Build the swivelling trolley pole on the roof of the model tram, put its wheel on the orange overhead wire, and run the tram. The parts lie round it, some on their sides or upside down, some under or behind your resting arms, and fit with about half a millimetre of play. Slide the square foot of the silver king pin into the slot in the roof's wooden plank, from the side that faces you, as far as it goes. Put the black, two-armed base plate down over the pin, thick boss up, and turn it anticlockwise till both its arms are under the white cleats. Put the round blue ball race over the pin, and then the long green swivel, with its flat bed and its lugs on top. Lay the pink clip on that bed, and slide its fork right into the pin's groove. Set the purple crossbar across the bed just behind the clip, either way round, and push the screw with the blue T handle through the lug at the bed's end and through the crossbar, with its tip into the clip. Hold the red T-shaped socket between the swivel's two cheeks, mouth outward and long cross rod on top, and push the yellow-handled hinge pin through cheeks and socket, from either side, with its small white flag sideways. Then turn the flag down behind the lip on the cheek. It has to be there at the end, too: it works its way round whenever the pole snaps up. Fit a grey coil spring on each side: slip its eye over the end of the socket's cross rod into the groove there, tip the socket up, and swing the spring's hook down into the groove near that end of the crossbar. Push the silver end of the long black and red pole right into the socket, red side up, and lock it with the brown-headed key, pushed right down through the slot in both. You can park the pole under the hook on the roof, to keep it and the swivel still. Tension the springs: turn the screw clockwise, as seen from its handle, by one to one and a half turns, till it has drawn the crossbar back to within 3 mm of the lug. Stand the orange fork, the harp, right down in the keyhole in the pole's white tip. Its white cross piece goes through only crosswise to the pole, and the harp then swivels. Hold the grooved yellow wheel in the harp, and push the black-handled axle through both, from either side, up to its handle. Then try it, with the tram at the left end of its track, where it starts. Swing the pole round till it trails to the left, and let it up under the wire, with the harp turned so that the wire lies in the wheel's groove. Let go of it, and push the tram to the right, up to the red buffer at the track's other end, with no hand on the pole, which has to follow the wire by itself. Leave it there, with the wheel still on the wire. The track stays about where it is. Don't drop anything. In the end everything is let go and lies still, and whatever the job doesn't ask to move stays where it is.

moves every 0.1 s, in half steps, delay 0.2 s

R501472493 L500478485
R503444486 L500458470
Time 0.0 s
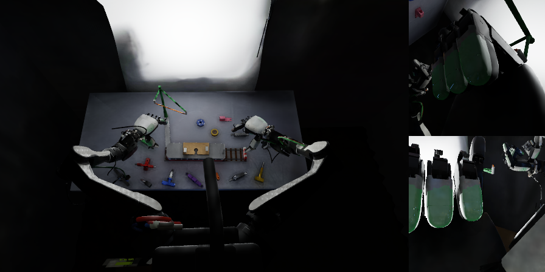C562 R547773389422554468549519415097 L449770394546588516533466588098

R534432498511490485500 L489444465499502518500
R567432519524484470500 L479442466497502534500
R589444536531480461500 L471452478495500544500
R595450540533478460500 L466466486494498546500
R593458539532476458500 L468476492492498547500
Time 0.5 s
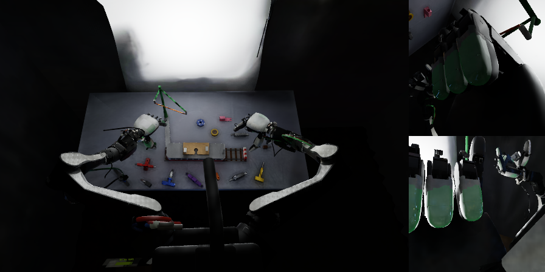C562 R550765387430562463558519421097 L448763389537592514539471588098

R589458536531476461500 L474480489491500545500
R585458535532476462500 L482480488488504542500
R587458535532476462500 L487484486485508541500
R584460534532476462500 L486484488483512542500
R584460534532476462500 L487486490483514542500
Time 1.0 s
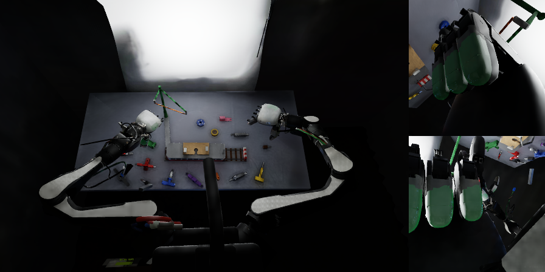C562 R571755395467590472582512443097 L439757387492599507548497588098

R580460533532476462500 L488486492483516542500
R578460534532476462500 L486486493483516542500
R565466529527480471500 L483486492484516544500
R551472524521482478500 L483484492486516543500
R534482514513488486500 L487486490487514545500
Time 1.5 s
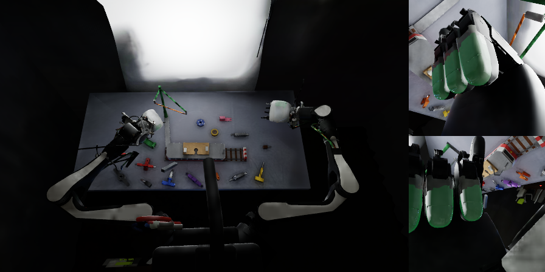C562 R588748402501600492593496463097 L434754385459591499553525581098

R522486510509492490500 L487486490487514547500
R506492504503496497500 L490490491489512540500
R499496503 L494492492490510533500
L495496493492508523500
L498498494494506516500
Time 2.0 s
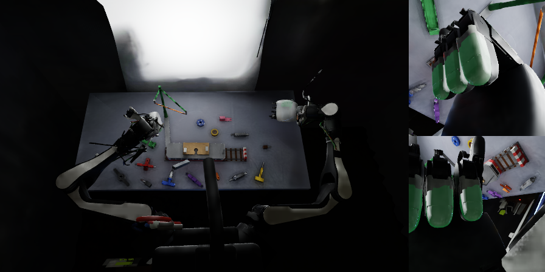C562 R597743405515599504595487471097 L428750383427568496545553572098

L500500496497502508500
hold
hold
L500502496
hold
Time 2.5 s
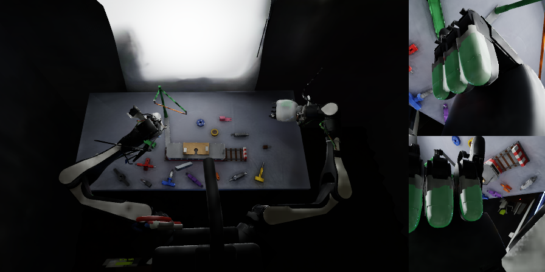C562 R597743405515599504595487471097 L427749383421561497542558569098

hold
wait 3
R475502493496496502500 L485500500501500497486
R451504488494492502500 L471498497503498492486
R408508478489482505500 L438498498510494487462
R377510472483476507500 L410500499513490484469
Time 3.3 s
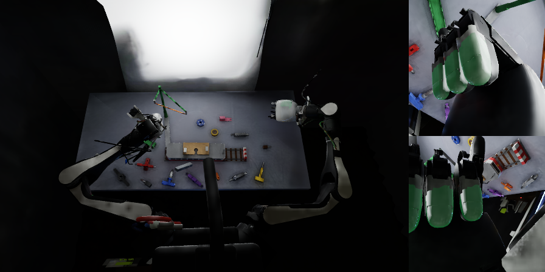C562 R595744405514599502595488472097 L427750383421561498543558569092

R358512467481472506500 L411500521522482475460
R351512468483470505500 L422502542528476468472
R350510469483470507494 L449502568534480468484
R349512467482470508494 L472504577535482470495
R370510471485474506495 L492520584535490470500
